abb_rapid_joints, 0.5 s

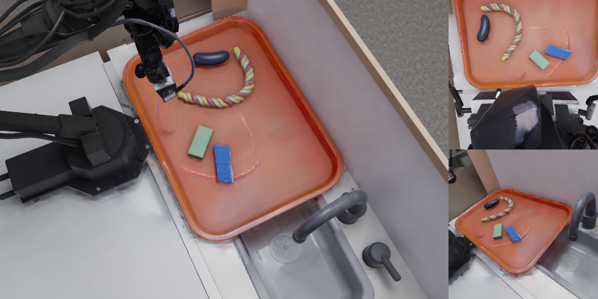R joints -1 -42 30 1 95 0, 133 -3 291, 14 0 -99, -1 -100 0, 47. Camera 68 -390 882, 16 35 -92, 91 -40 0
MoveAbsJ [-1.1,-42.3,29.7,0.5,95.2,-0.3], vmax, fine, tool0;
g_MoveTo 47.1;

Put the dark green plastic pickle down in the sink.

MoveAbsJ [12.3,-30.6,35.6,-1.0,79.8,15.7], vmax, fine, tool0;
g_MoveTo 46.6;
